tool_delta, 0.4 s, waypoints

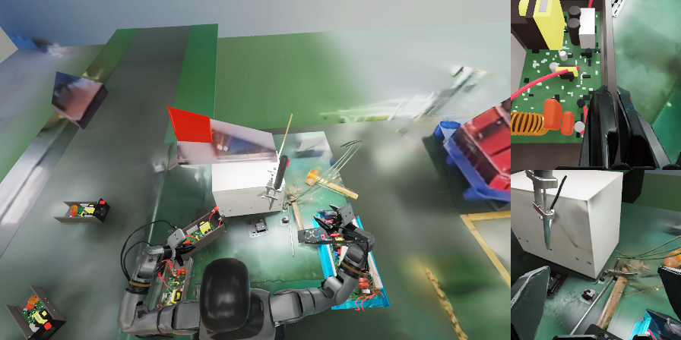R 247 785 414, -56 29 78, 82 5 57, 82. L -269 896 323, 63 65 42, 63 -12 -77, 2. Camera 1074, -2 78 62, 100 2 0

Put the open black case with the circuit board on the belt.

R500500500 L470442376538508482498
